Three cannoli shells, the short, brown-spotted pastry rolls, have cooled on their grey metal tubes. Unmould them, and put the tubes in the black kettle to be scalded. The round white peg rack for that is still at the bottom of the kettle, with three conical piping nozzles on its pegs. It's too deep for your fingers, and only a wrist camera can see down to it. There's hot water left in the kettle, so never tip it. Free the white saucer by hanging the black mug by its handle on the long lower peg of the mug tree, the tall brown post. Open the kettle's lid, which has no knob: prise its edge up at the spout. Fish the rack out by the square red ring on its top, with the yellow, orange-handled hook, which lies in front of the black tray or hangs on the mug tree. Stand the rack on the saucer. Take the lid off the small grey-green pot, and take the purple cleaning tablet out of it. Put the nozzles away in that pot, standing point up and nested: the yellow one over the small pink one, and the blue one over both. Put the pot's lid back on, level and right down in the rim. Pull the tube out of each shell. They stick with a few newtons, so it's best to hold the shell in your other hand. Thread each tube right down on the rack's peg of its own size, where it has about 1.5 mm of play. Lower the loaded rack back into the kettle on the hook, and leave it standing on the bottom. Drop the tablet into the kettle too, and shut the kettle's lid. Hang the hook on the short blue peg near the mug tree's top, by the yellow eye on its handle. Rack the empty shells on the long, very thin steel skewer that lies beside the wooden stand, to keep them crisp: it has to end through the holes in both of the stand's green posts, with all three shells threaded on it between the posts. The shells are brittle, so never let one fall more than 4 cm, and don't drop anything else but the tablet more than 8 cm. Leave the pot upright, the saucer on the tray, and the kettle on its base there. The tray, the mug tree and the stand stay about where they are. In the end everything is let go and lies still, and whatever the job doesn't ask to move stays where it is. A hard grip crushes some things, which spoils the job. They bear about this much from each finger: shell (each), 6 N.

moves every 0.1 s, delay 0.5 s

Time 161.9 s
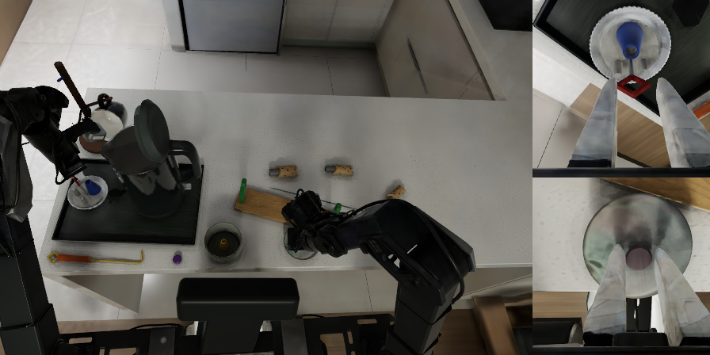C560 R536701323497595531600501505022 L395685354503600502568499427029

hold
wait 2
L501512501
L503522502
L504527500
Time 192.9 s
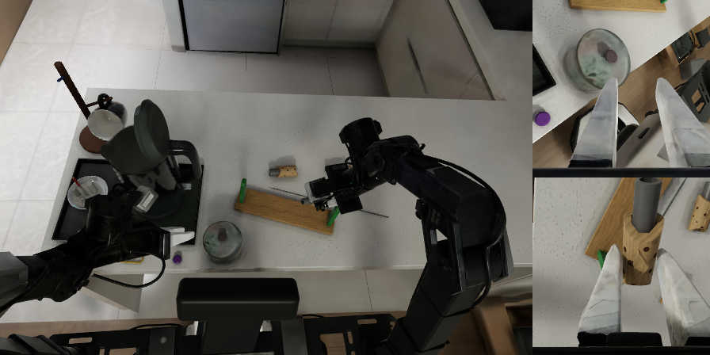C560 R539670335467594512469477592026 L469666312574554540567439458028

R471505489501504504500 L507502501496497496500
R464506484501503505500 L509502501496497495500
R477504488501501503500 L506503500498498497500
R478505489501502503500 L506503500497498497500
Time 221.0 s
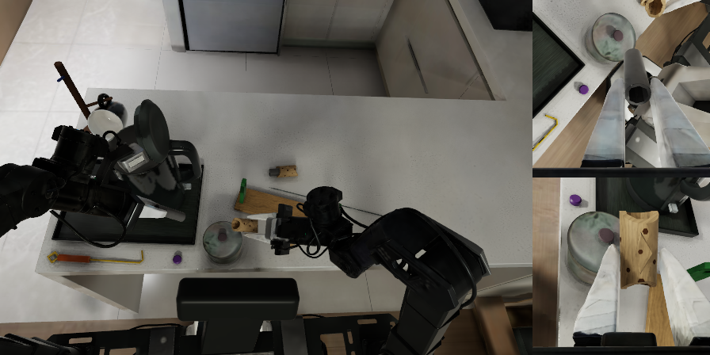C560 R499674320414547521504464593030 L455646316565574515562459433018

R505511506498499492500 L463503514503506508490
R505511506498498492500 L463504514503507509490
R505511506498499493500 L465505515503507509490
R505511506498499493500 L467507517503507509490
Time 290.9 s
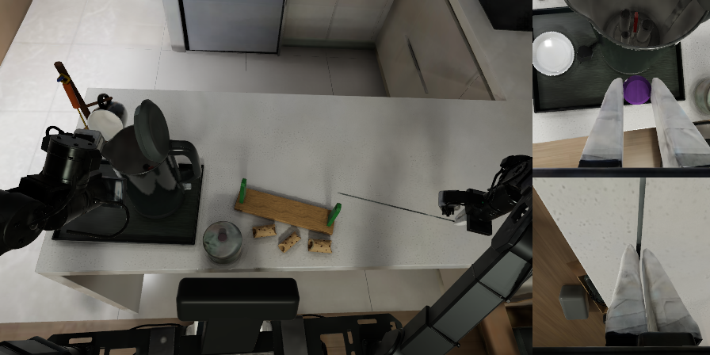C560 R639689332503599511522489597003 L432643332509575565599498488020

R505497483 L494501532506506499490
R503497487501501499498 L494507525503504500490
R500498489 L496507519503503500490
R498498491 L498507515503503500490
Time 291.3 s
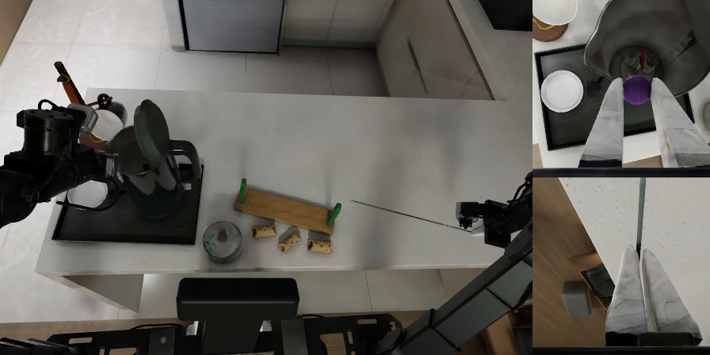C560 R645688325504599512523488597003 L430641344516570570598499479020

R496499494 L499509509
R494499496 L499511503
R493499497 L500511500
R494499498 L500509500
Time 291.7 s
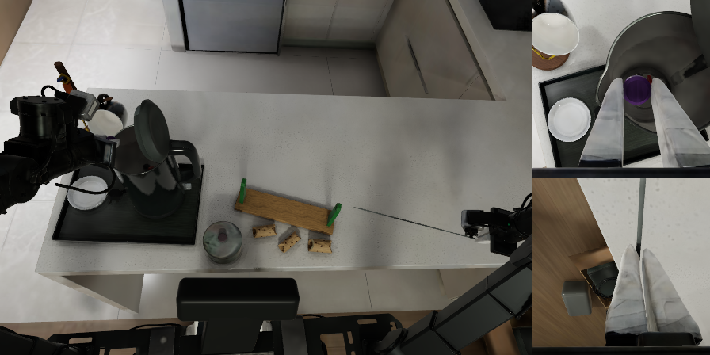C560 R646687320504599513523487596003 L428643354521566572596500472020

R494499498 L500508501
R494499498 L500508501
R494499498 L500508501
R496499499 L500506500
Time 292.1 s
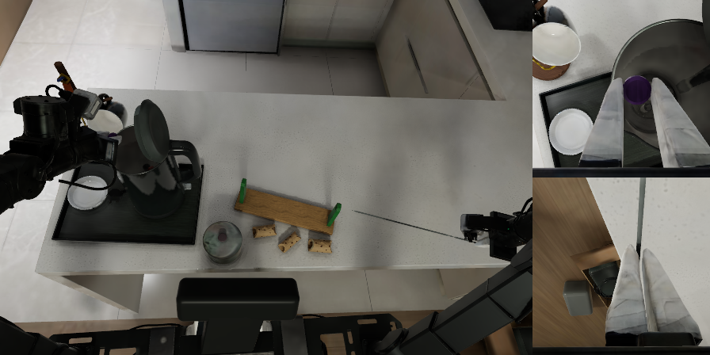C560 R644687318505599513524487596003 L427646356522564573596500470020

R498499500 L500503500
hold
hold
hold
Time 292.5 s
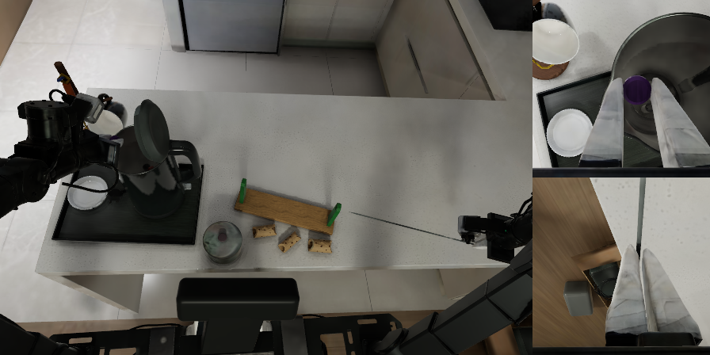C560 R643687317504599513523487596003 L427649356522564573596500470020

L500499500501500500514
L500498500500500500508
hold
L500498500
L500484500502500499500
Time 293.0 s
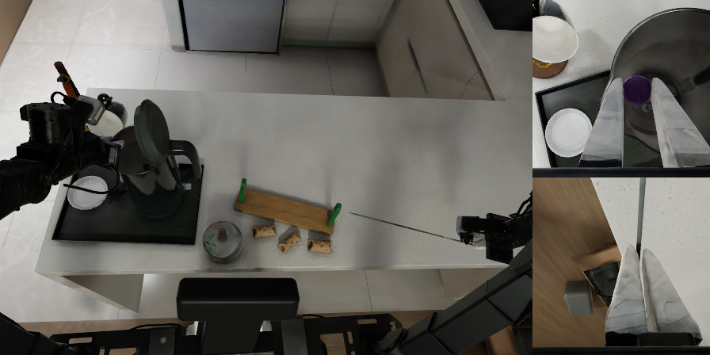C560 R642687317504599513523487596003 L427649356522564573596500470020

L500473500
L503460494
L506452488502498500500
L509447478502496500500
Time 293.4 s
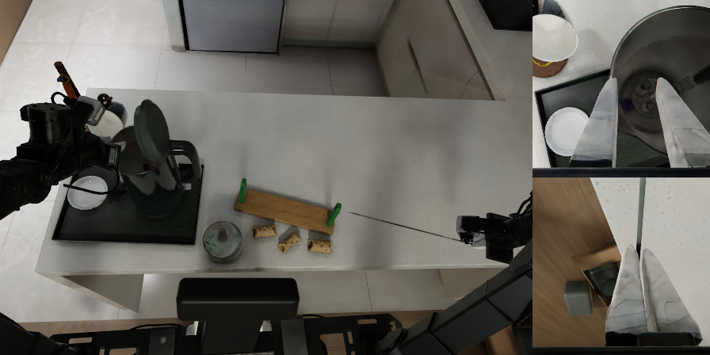C560 R642687317505599513523486596003 L427650356522565573596500470028

L513445472503496500500
L521448469503494500500
L528452469503492499500
L537471477502492499500
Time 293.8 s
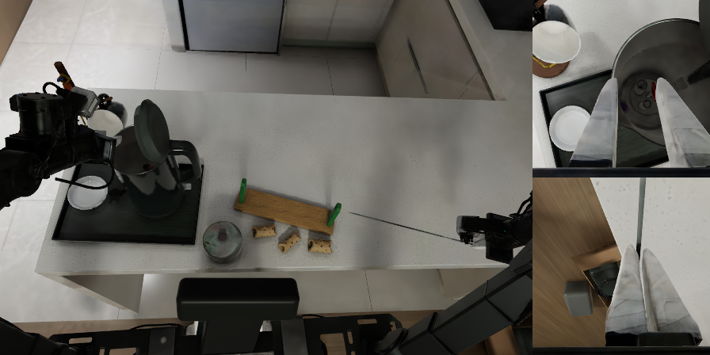C560 R642687317505599513523486596003 L427639354521566572596500472028

L541487486501492500500
L543498491499493501500
L543503502499494501500
L541504511500495500500
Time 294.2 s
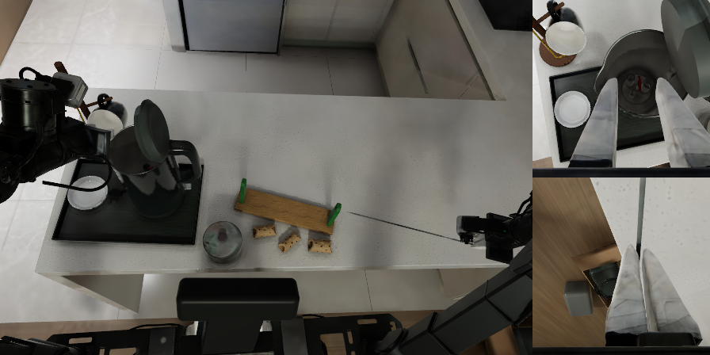C560 R642687317505599513523486596003 L434621343513565575599500484028

L537505515500495500500
L528509520500496500500
L520509523501497500500
L512508521501497500500
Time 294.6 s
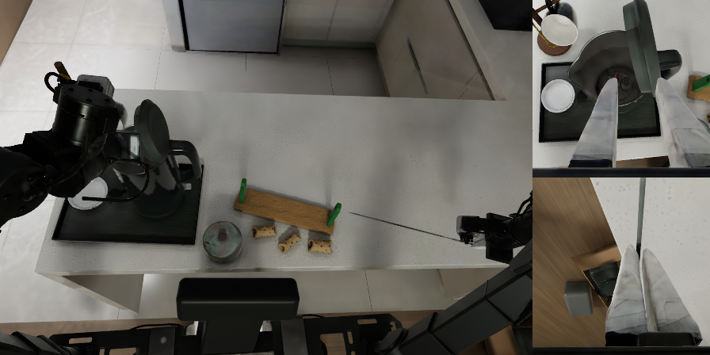C560 R642687317505599513523486596003 L448618340502564577600500497028

L506508517
L501508514
L499508511
L499508508
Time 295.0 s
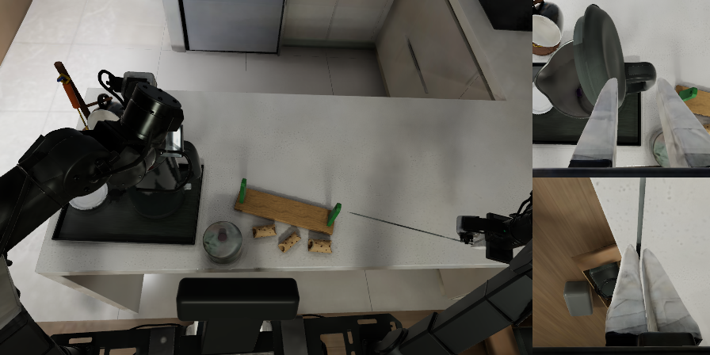C560 R642687317505599513523486596003 L459622347498564576600500503028

L500507507
L500507506
L500506506
L500506506
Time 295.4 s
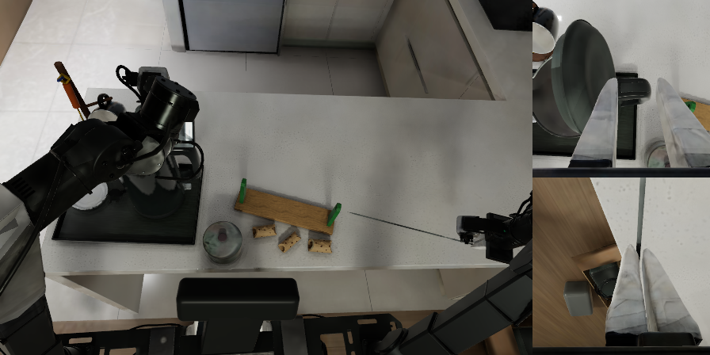C560 R642687317505599513523486596003 L460624353497563577600499505028

L500505505
L500504503
hold
hold
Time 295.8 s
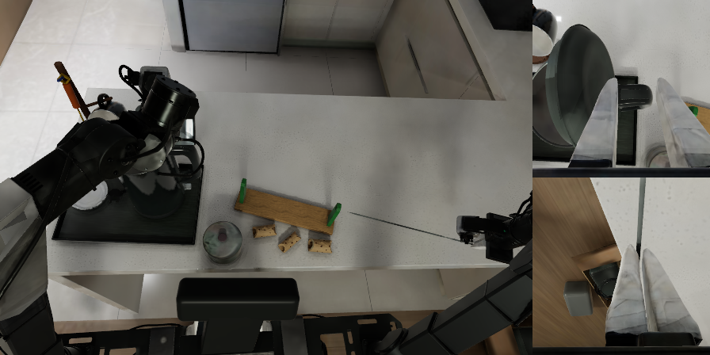C560 R642687317505599513523486596003 L460627355497563577600499505028

hold
hold
L491500498
L482499497
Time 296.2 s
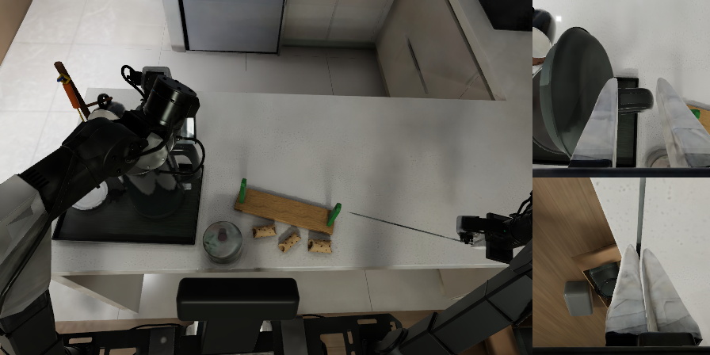C560 R642687317505599513523486596003 L460628357497564577600499505028

L474500496
L473499497
L470505497
L468509497
L468513497
L470517497
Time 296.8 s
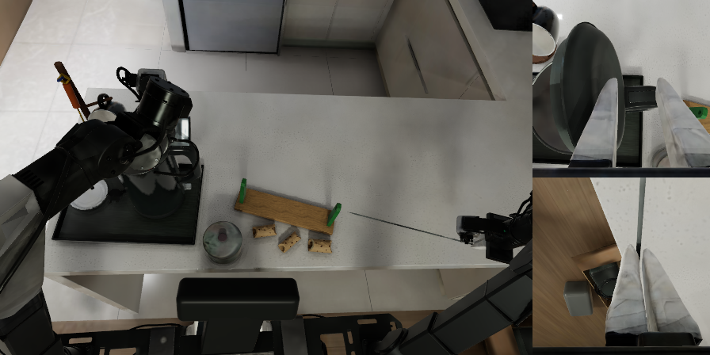C560 R642687317505599513523486596003 L455629356497564577600500504028

L474522497
L477525496
L481524496
L483521496
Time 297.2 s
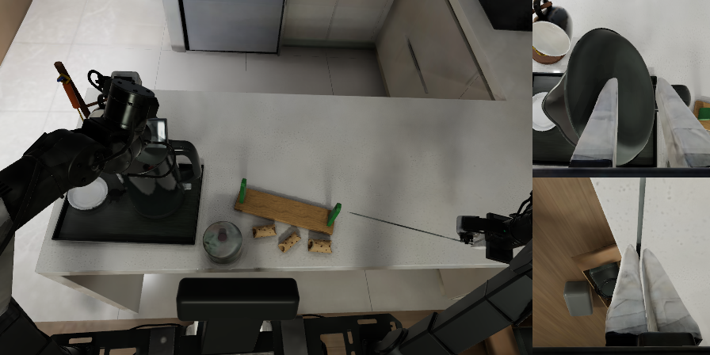C560 R642687317505599513523486596003 L445632355497564577600499504028

L485515497
L485511498
L488506499
L491503499
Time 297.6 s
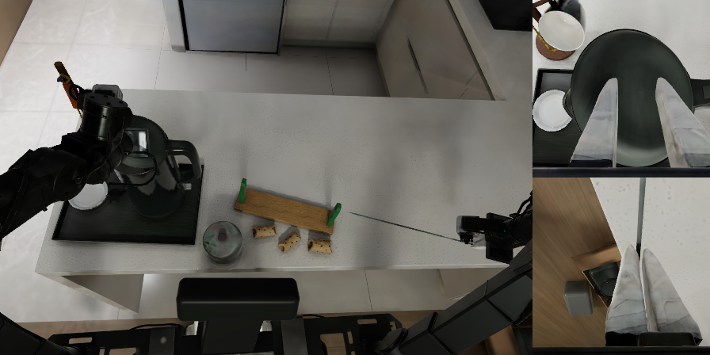C560 R642687317505599513523486596003 L436641355497564577600500504028

L495502499
L496502499
L497504499
L498506499499500501500
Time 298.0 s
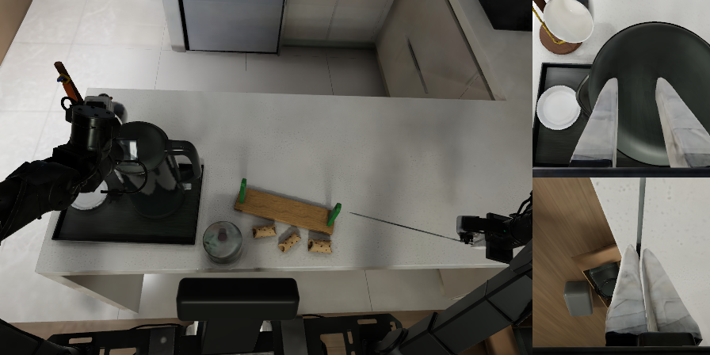C560 R642687317505599513523486596003 L431646354497564577600500505028

L499505499
L500503500
L500503500
L500504500
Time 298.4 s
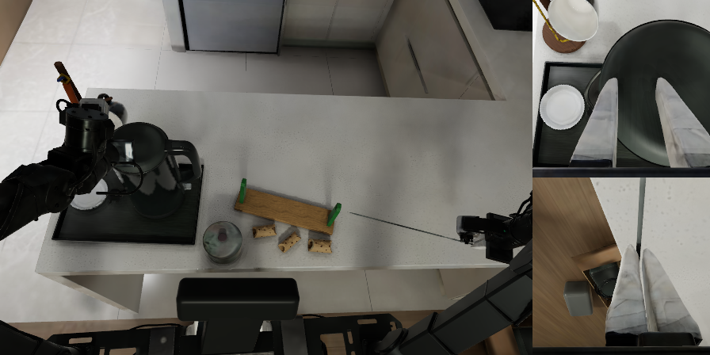C560 R642687317505599513523486596003 L429647354497564577600500505028

L500492499
L500481498500500500500
L504473498502502500500
L508468500504503500500
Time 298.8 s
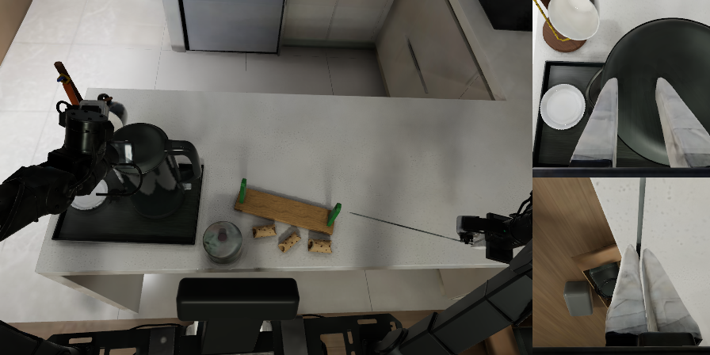C560 R642687317505599513523486596003 L429648354497564577600500504028

L516475497505507501500
L525482495507511502500
L534490492509514503500
L538496490510516504500
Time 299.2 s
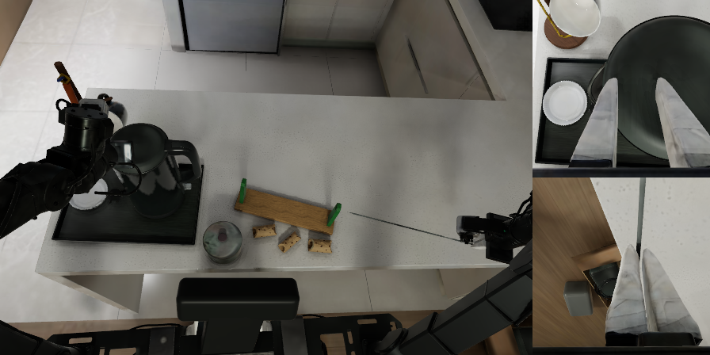C560 R642687317505599513523486596003 L429644353496565576600501504028

L540499489509518505500
L539499489509518505500
L525498492506510502500
L525500492506510502500
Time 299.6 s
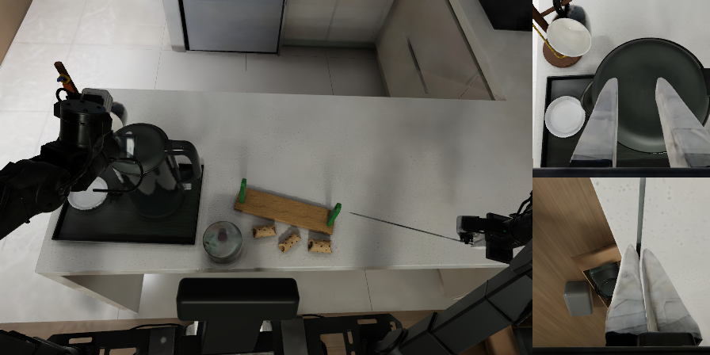C560 R642687317505599513523486596003 L437637353504558581600504492028

L532500492508514504500
L525501493505511503500
L526501492505511502500
L532500492508514504500
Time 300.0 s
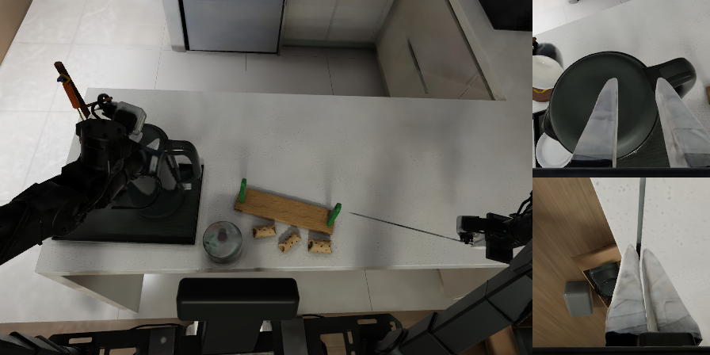C560 R642687317505599513523486596003 L451637350519549585595513471028

L526501493505511503500
L526504493505511503500
L532503492508514504500
L525504492505510502500
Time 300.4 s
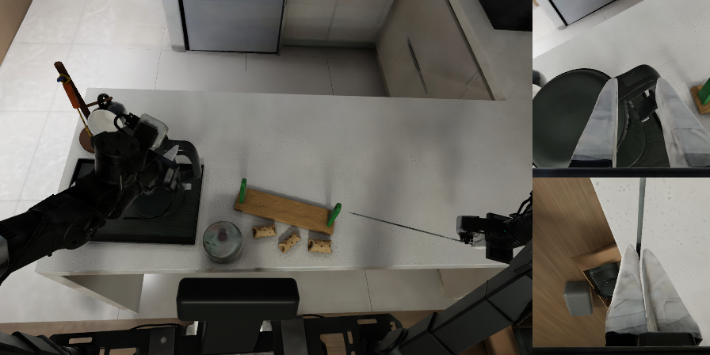C560 R642687317505599513523486596003 L460636348529542586589520460028

L525507492504510503500
L531506491508514504500
L525505493506511502500
L525511493504510503500
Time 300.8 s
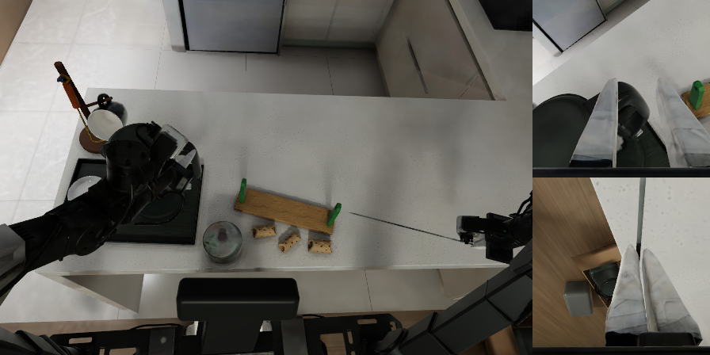C560 R642687317505599513523486596003 L471635345542535583579530447028

L530512492507513504500
L525510493505511503500
L524516492504511503500
L529515491507513504500
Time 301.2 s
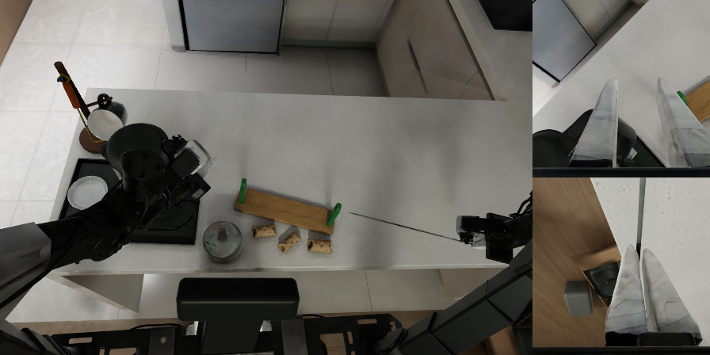C560 R642687317505599513523486596003 L481638343553531579569538438028

L525513492506510503500
L525520493504510503500
L528520492506512503500
L526520493505511503500
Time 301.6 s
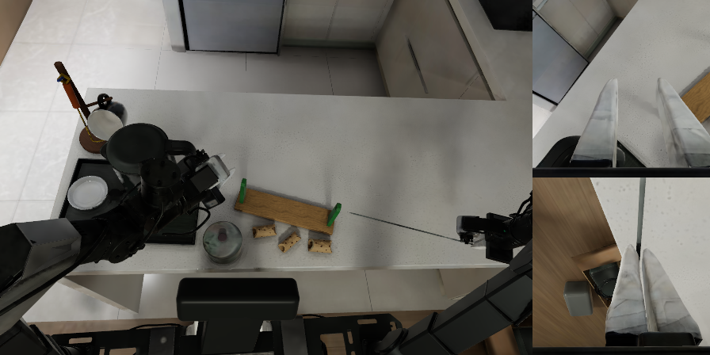C560 R642687317505599513523486596003 L490641341563528572557546432028

L527523492505511504500
L529521493507512503500
L527519493506511502500
L527521493506511503500
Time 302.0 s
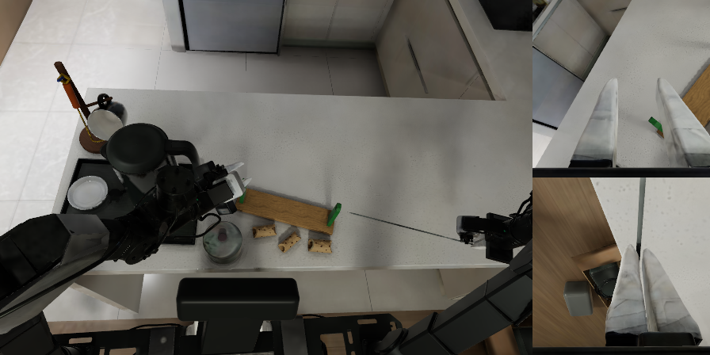C560 R642687317505599513523486596003 L500646339573523564544555430028

L529521493507513503500
L527519493506511503500
L527522494506511503500
L530521492507513503500
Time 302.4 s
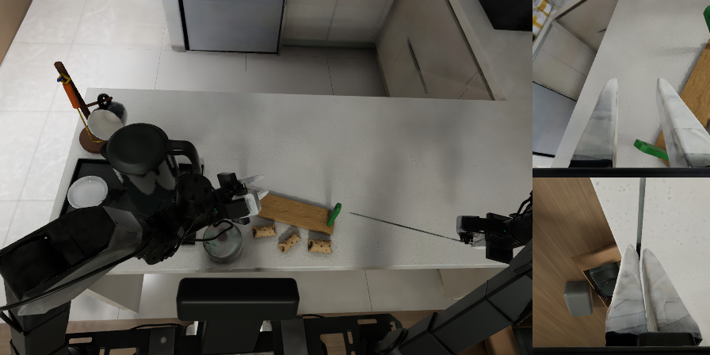C560 R642687317505599513523486596003 L510656336581524554530563428028

L527519493506511502500
L527522493505511503500
L527521492506511503500
L526520493505510503500
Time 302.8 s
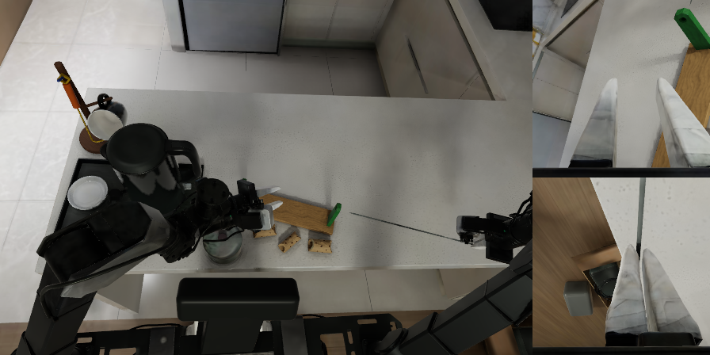C560 R642687317505599513523486596003 L520664334587523543515570431028

L517513495503507502500
L514509496503505501500
L514508497503505501500
L515507496503506501500
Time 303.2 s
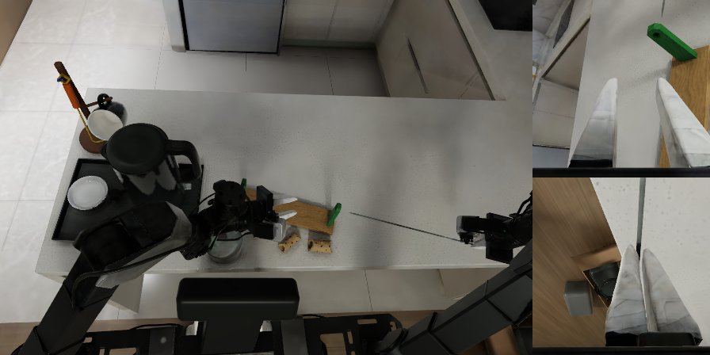C560 R642687317505599513523486596003 L530671331592524531501577436028

L512508496502505501500
L510506497502504501500
L509504497502503501500
L508503497502503500500
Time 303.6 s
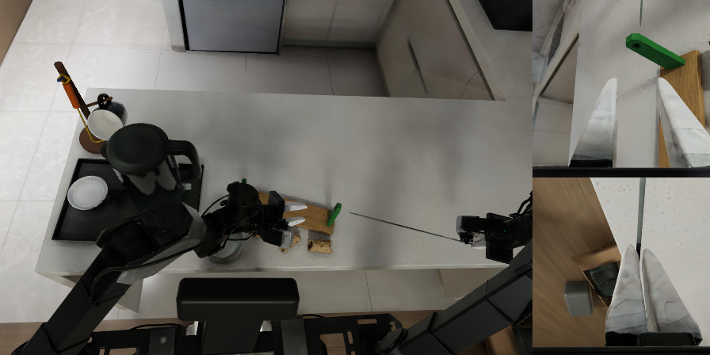C560 R642687317505599513523486596003 L536676330594525524494580440028

L508503496501503500500
L508504497501503501500
L507503497
L505500498
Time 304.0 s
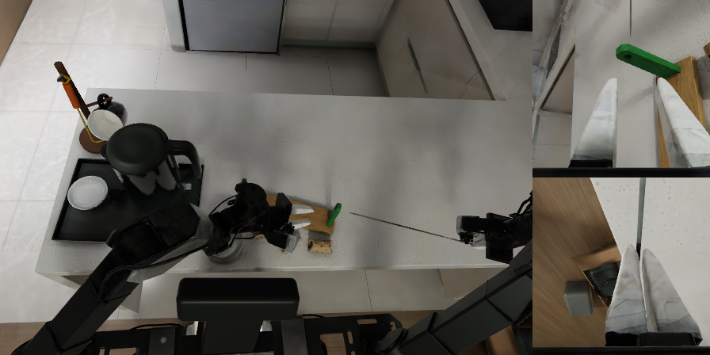C560 R642687317505599513523486596003 L539680329594527519489581443028

L503499498
L502499498
L502499499
L502499499
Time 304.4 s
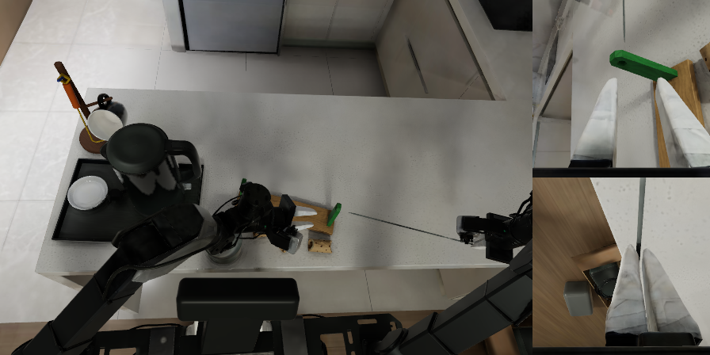C560 R642687317505599513523486596003 L541681329595527517486582444028

L502499499
hold
hold
hold
hold
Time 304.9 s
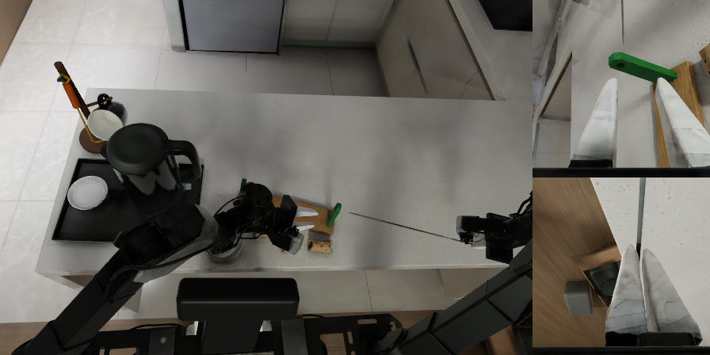C560 R642687317505599513523486596003 L541681329595527516486582444028

R496500501501500501498
R492500503
R490500503
R491500503
R492500502
R493500502
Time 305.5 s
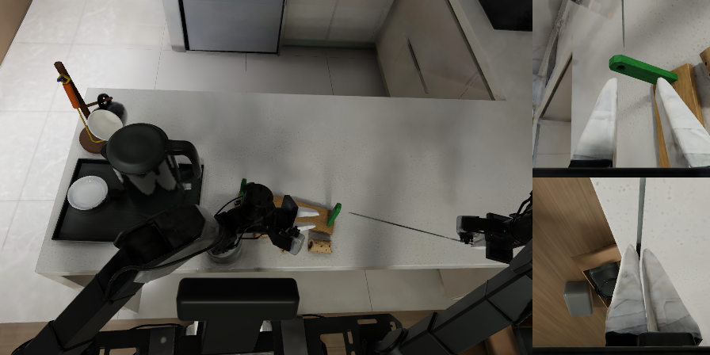C560 R642687317504599513523486596003 L542681328595527516486582444028

R493500501
R493500501
R493500501
R493500502
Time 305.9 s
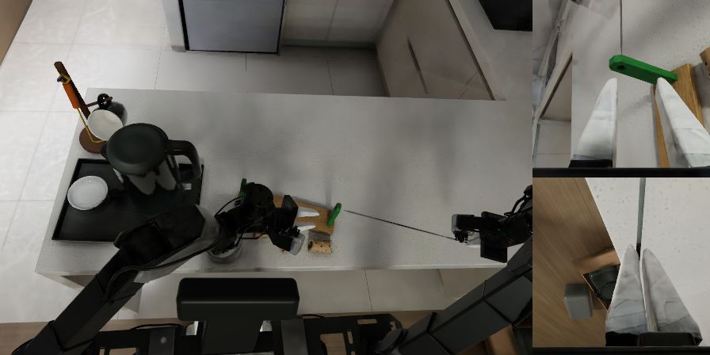C560 R638687319504599514524486596003 L542681328595527516486582444028

R495500501
R498500501
hold
hold
